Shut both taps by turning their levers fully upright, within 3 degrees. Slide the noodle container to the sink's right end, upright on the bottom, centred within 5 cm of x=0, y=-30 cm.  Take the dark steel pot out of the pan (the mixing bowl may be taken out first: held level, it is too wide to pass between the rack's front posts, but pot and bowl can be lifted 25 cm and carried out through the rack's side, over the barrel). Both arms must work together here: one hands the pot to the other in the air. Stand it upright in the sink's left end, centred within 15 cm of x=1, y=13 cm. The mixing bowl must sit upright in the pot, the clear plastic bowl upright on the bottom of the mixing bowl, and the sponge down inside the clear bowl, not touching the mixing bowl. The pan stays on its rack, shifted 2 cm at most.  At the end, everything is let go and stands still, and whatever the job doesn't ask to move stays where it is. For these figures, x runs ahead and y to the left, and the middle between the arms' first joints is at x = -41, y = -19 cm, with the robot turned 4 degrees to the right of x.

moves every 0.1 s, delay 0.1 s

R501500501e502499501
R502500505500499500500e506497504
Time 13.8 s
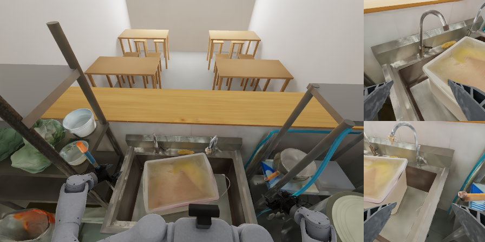C545 R623732337472558576594502534082e611703218 L400731372543557570585500448083e405677258

R504501511501498500500e513494508
R506503518501497500500e520491513
R508505524501497501500e525488518
R508507530501496501500e530486524
R507510535501496501500e533484530
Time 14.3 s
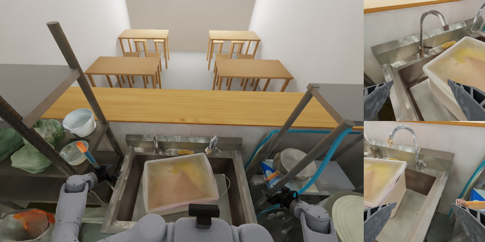C545 R626732345468556577593502537082e619699224 L400731372543557570585500448083e405677258

R506513540501496502500e534484536
R504518545501496502500e535484543
R502522550501496502500e534486550
R499527553500496502500e531488557
R496531556500497502500e527491562
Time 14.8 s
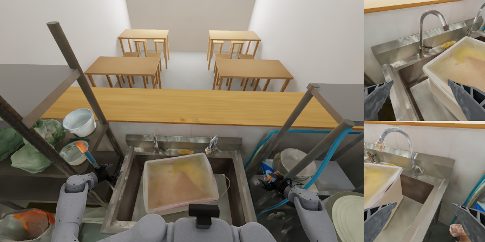C545 R628740370462551577590504542082e634692247 L400731372543557570585500448083e405677258

R491536558e522495566
R486540559500499501500e516499569
R482543558e509504571
R477548555500499500500e502509571
R472548553500500500500e495513569
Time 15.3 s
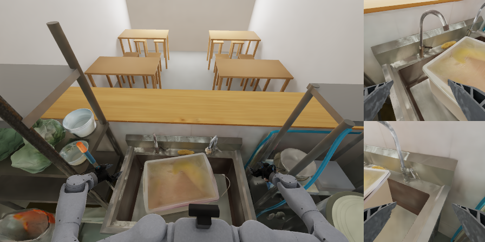C545 R624755396461548578591505542082e641691276 L400731372543557570585500448083e405677258

R468548550500500500500e489516567
R465542549502500500500e483519562
R462544542502501499500e479522557
R460542536502501499500e475522550
R459537531503500500500e473523544
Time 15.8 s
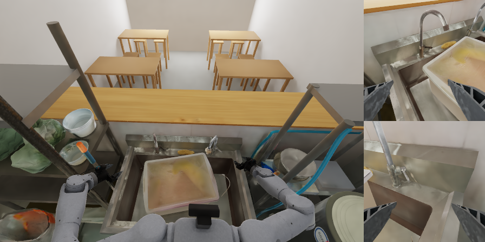C545 R609776419464545582592503539082e633699305 L400731372543557570585500448083e405677258

R460532527503501500500e472522538
R463529522503501500500e473520531
R466523517e476518525
R472518513502500500500e480515518
R479511510e485511513
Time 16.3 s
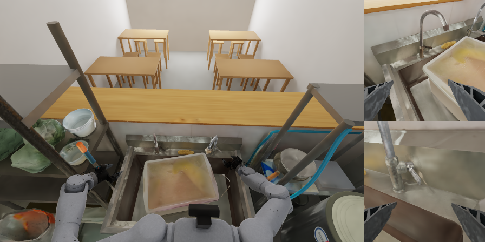C545 R592789431465540585593502537082e621708320 L400731372543557570585500448083e405677258

R487508505e490506508
R495504502e496502503
hold
hold
hold
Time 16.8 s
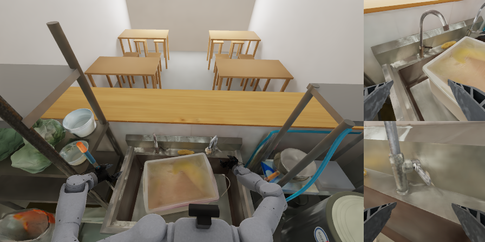C545 R588791432465539585593501537082e617711323 L400731372543557570585500448083e405677258

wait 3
R499500506501501500474
R497501511501501500474
R495501510500500500485
R494501510500499500471
R494501512500500500472
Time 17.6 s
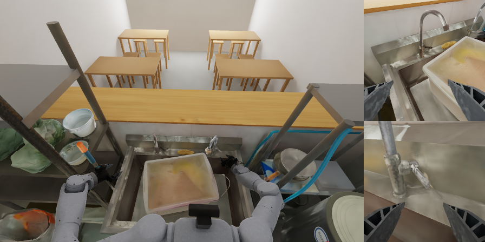C545 R587792436466539586593501536051e615713325 L400731372543557570585500448083e405677258

R495501510500500500484
R494501510501500500475
R495501512501500500476
R494501509500500501488
R494501510500500501495
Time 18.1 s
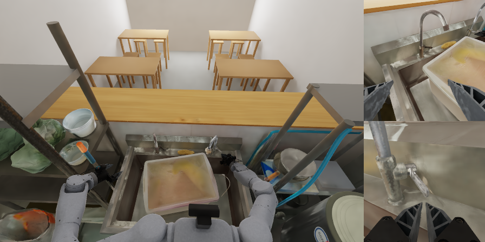C545 R585792441467538586593500536003e609716328 L400731372543557570585500448083e405677258

R494501512
R494501511
R496495506
R500489502
R503481500
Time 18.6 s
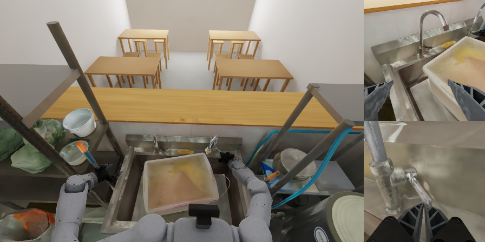C545 R583792445467538586593501536000e605717330 L400731372543557570585500448083e405677258

R504476499
R502474501
R500473503
R497474506
R494475508
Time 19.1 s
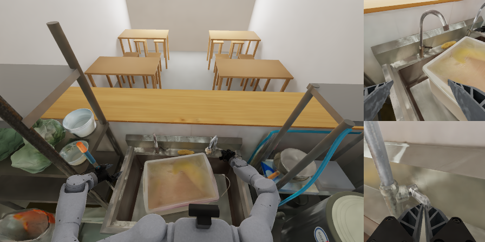C545 R583782445466539586593501536000e611710329 L400731372543557570585500448083e405677258

R490479511
R487481514
R485487514
R485490513
R487494510
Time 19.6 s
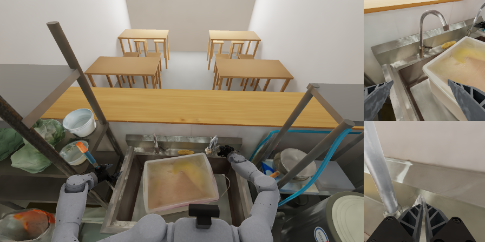C545 R578775450467539586593500536000e610706331 L400731372543557570585500448083e405677258

R487496510
R486497511
R486498509
R488499504
R487499501
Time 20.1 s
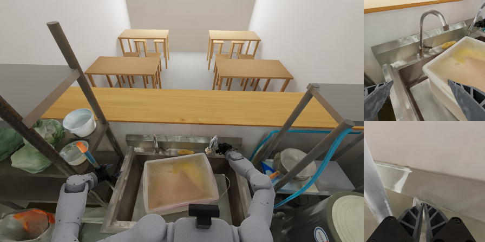C545 R576774454469538587594499534000e607706333 L400731372543557570585500448083e405677258

R498486486
R510473472
R518463465500498501514
R526460466500500500510
R525459465500501500522
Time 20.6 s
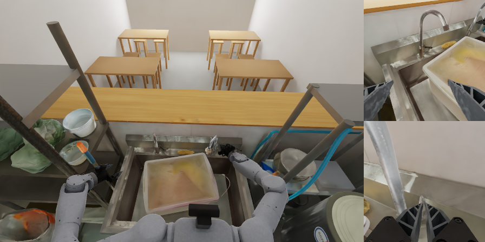C545 R579765444466539586593500537006e619698325 L400731372543557570585500448083e405677258

R523458465501501501515
R522458464501500501524
R523459464501501500516
R515473479501501500509
R507488493
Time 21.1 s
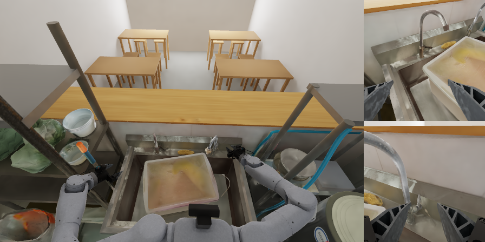C545 R590747428466539586593500536039e633688307 L400731372543557570585500448083e405677258

R501499499
hold
hold
L501500503e500499502
L505502512498497499500e498497509
L511505524496494498500e497495517
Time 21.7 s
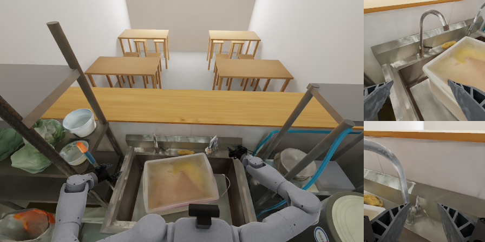C545 R591745427467538586593500536039e635688304 L400732373542557571586500449083e404677259

L520512531493493497500e496495526
L527522533490492495500e495498532
L533533530487492494500e495502535
L538544522484492494500e496508535
L540551511481492493500e497513532
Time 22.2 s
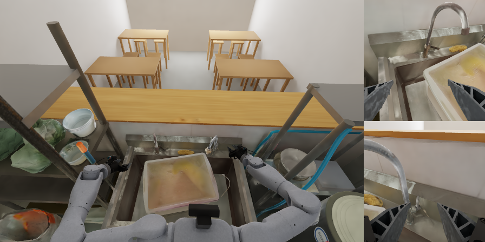C545 R591745427467538586593500536039e635687304 L410741388535565567593486465083e402677272

L540554500481492493500e498517527
L536553492481493494500e499519521
L532546485483496495500e499519516
L524535485487497496500e500515510
L515521489492498498500e500509505
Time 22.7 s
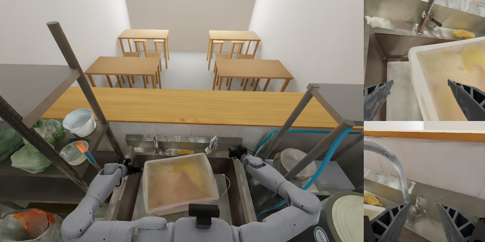C545 R591745427466538586593500536039e635687304 L426765387535580549594468485083e401684283

L507508495497500499500e500504502
L502502499
hold
hold
hold
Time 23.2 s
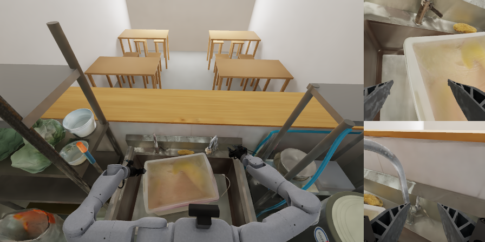C545 R591745427466538586593500536039e635687304 L429769385536581546593466487083e401688284

hold
L502512501e500509503
L510538505500499500500e502529509
L521558506e505543515
L525551504e506538514
L515525501e504519507
L503505501
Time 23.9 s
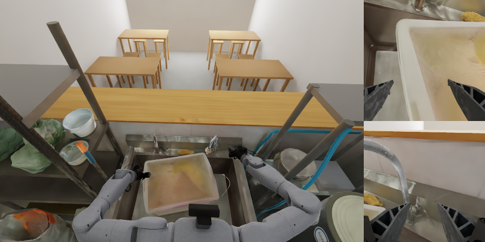C545 R591745427466538586593500536039e635687304 L435787387536581546593466488083e402699288

L498499502
hold
hold
hold
L507498499
L514499499
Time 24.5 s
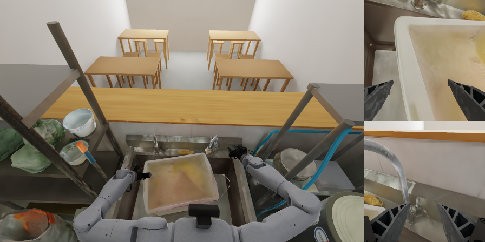C545 R591745427466538586593500536039e635687304 L435788387536581546593466488083e402701289

L520500498
L521501498
L518501498
L520500497500502498500
L522499496500502497500
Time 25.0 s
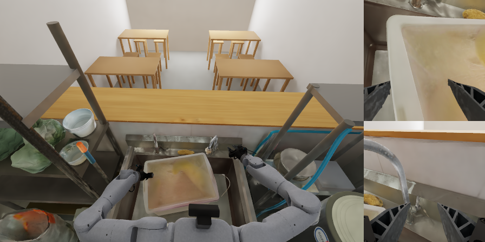C545 R591745427466538586593500536039e635687304 L439788387532582547595469490083e402701289

L525498495499502496500
L527497495499503495500
L529497494499504495500
L532497493500504494500
L535496493500504494500
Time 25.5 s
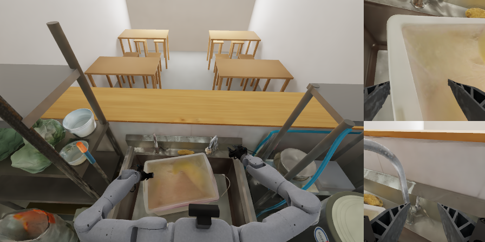C545 R591745427466538586593500536039e635687304 L439789387529583547596472491083e403701289

L537495492499504493500
L540495491499504492500
L543495491499505492500
L545496492499505492500
L545496492499505491500
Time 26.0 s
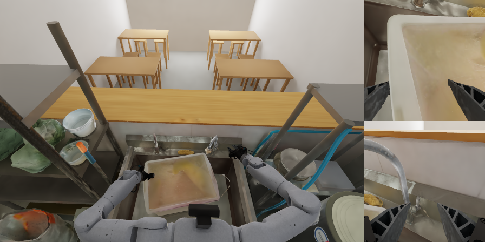C545 R591745427466538586593500536039e635687304 L440789387526584548596475493083e403702289

L546495491499505491500
L555494489499506489500e502508503
L551494490499506490500
L550493489499506490500
L548494490499506491500
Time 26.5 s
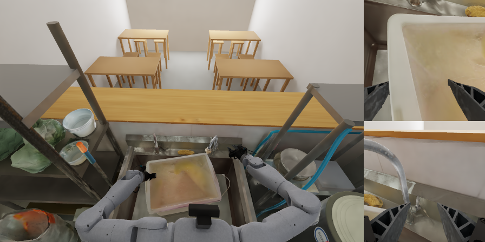C545 R591745427466538586593500536039e635687304 L443789387526584548596475493083e403703289

L558493488499506490500e503509503
L552494489499506490500
L551492489499506489500
L547492490499506491500
L558493488499507489500e503510504
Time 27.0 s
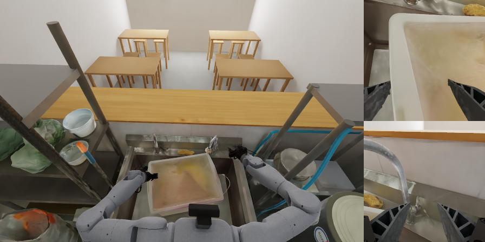C545 R591745427466538586593500536039e635687304 L447790387525584548597475493083e403704290

L552494489500506490500
L552494490499506490500
L555493488499507489500e504511504
L551493489500506490500
L567491486499507487500e504512504
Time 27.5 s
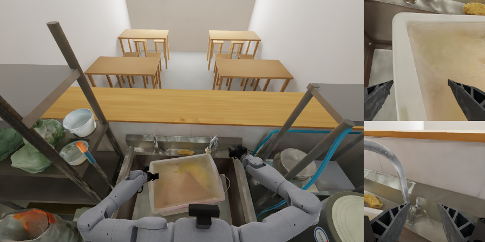C545 R591745427466538586593500536039e635687304 L449790387524584548597476494083e404705290

L556493487499506489500
L552494487499507490500
L561493486499507489500e505512505
L564491485499508488500e505512505
L557493485499507490500
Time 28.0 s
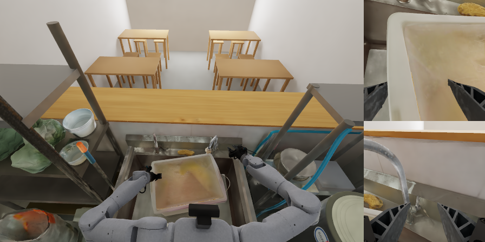C545 R591745427466538586593500536039e635687304 L450790387522584549597477495083e404707291

L586492481498510484500e507518507
L559495485498508489500e505514505
L500500500500500500500
L500500500500500500500
L526498494499504493500
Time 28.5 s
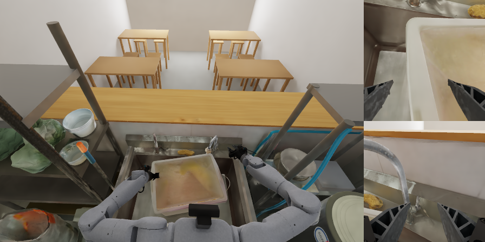C545 R591745427466538586593500536039e635687304 L448790388519585550598480497083e404707291

L515499496499503496500
hold
hold
hold
hold
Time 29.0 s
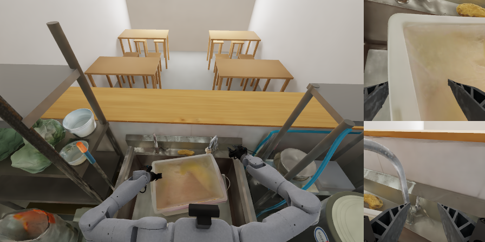C545 R591745427466538586593500536039e635687304 L454790387525584548597475494083e404707291

L508500498
L515500497
L521499496
L526497495
L529496493500502496500
L531496492500503495500
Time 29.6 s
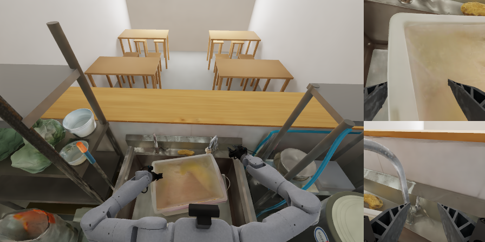C545 R591745427466538586593500536039e635687304 L454791387519585549598480497083e405709292

L534496492500504494500
L537497492499505494500
L540498492499505493500
L542496491500505492500
L543494489499505492500
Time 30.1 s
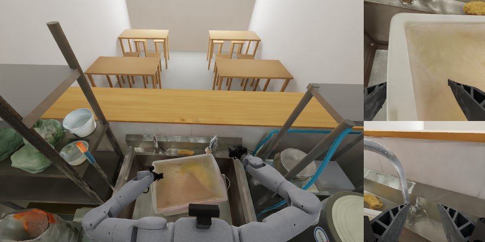C545 R591745427466538586593500536039e635687304 L454791388515585550599483499083e406711292

L553495487499506491500e505511504
L549495488500506491500
L548494488499506491500
L545495489499506492500
L554495487499506491500e506513505
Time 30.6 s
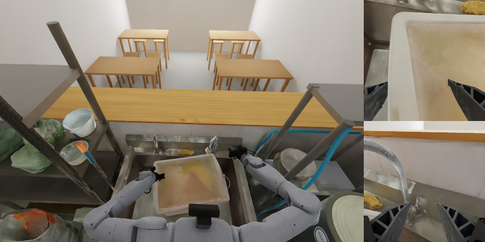C545 R591745427466538586593500536039e635687304 L457791387515585550599483499083e406712293

L550496489499506491500
L549496489499507491500
L553494487499507490500e506511505
L548493487499506491500
L556491484499507489500e505509504
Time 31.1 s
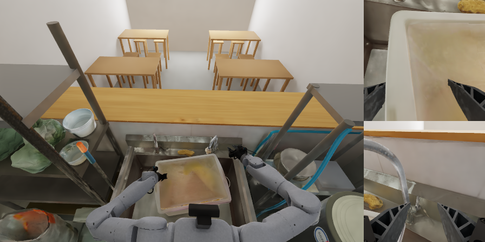C545 R591745427466538586593500536039e635687304 L461792388514585550599484500083e408715294

L552493486499507490500
L549493487499507491500
L556494487499507490500e508513506
L551494487499506491500
L549492485499507491500
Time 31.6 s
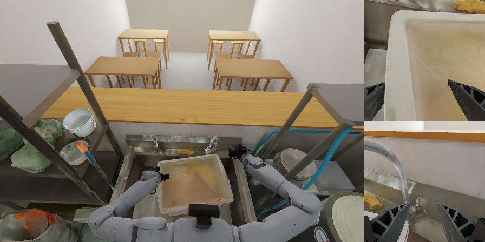C545 R591745427466538586593500536039e635687304 L466792387514585551599484500083e409717295

L543491486499506492500
L538492490499505493500
L542492491500505492500e507510505
L541494492500505493500
L541493490500505492500
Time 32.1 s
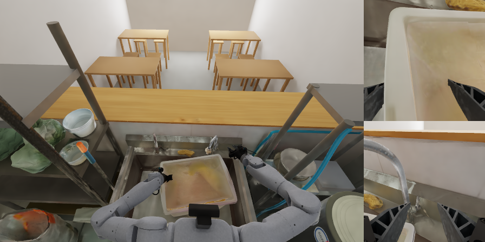C545 R591745427466538586593500536039e635687304 L471793386516585550598483499083e410720296

L541492489499505492500
L539492489499505493500
L538493490500505493500
L539494491500505493500
L545491488500506492500e507509505
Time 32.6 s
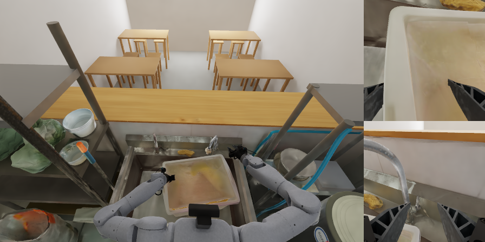C545 R591745427466538586593500536039e635687304 L475793385516585550598482499083e412722298

L542490488500506492500
L541491488499506492500
L539492490500505493500
L543491490500506492500e509510505
L541491490500505493500
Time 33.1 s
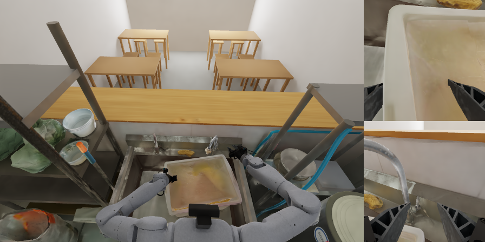C545 R591745427466538586593500536039e635687304 L479793384516585550598483499083e414724299

L541491489500505492500
L538492490500505492500
L536492490500505493500
L534494492499505494500
L534495492499505494500
